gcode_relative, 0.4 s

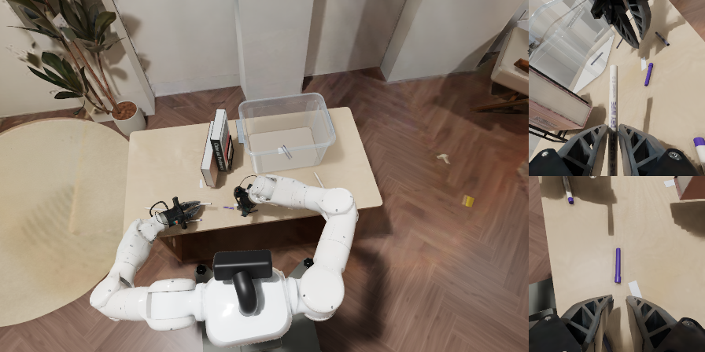R 446 45 49, 11 49 -86, 97 -23 0, 20. L 458 229 57, 53 -77 -35, -70 -16 -70, 9. Camera -114 -45 1360, 47 -2 -88, -6 -100 0

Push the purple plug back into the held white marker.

T1 G91 G1 X-0.2 Y3.7 Z-5.1 A-0.1 B0.0 C-0.3 S21.4
T2 G91 G1 X0.6 Y0.2 Z0.5 A-0.1 B-0.1 C0.1 S0.0
